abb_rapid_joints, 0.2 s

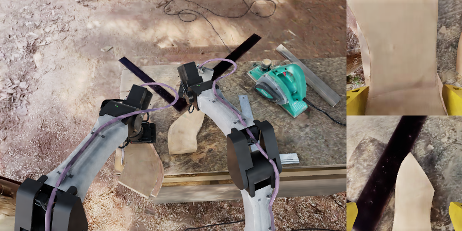R joints 19 128 102 -33 24 35, 535 -119 92, 57 -23 -79, -38 -92 -1, 94. L joints -22 101 80 -57 -7 -21, 350 112 127, 23 3 -97, 0 -100 -3, 72. Camera 45 5 814, 48 -2 -88, -4 -100 0
T_ROB_R: MoveAbsJ [18.6,127.7,101.6,-33.2,23.7,34.8], vmax, fine, tool0;
T_ROB_R: g_MoveTo 94.4;
T_ROB_L: MoveAbsJ [-21.6,101.1,80.2,-57.4,-6.6,-20.5], vmax, fine, tool0;
T_ROB_L: g_MoveTo 72.5;

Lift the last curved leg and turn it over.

T_ROB_R: MoveAbsJ [18.3,127.5,101.5,-34.9,23.9,34.8], vmax, fine, tool0;
T_ROB_L: MoveAbsJ [-21.6,100.5,81.4,-55.7,-5.2,-19.8], vmax, fine, tool0;
T_ROB_L: g_MoveTo 33.8;
